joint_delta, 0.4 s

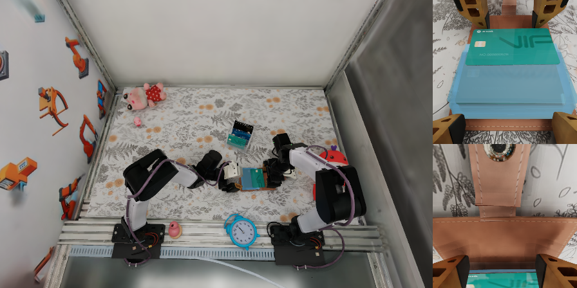R joints 12 90 46 -44 -17 98, 232 -209 21, -3 29 -96, -100 -6 2, 53. L joints -50 116 46 32 31 23, 229 -92 13, 6 -85 -52, -100 -7 0, 66. Camera -118 -12 946, 48 2 -87, 2 -100 -1

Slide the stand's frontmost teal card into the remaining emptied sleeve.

R515502504504501516499 L500501500503500499499
